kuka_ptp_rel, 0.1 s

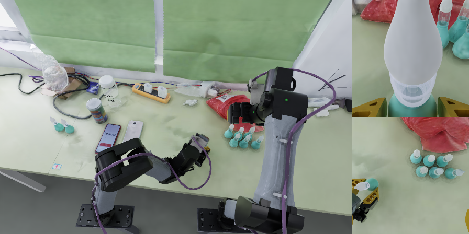R joints -13 77 98 -83 -7 -11, 276 -272 323, 48 2 -88, 0 -100 -2, 93. L joints -60 112 43 45 -22 -11, 289 -147 76, 75 -54 -38, -58 -81 1, 38. Camera -114 -37 871, 57 1 -82, 3 -100 1

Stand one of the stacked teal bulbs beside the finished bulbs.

L: PTP_REL {A1 -0.61, A2 1.66, A3 2.49, A4 -0.68, A5 1.13, A6 0.47}
L: GRIP(36.1)
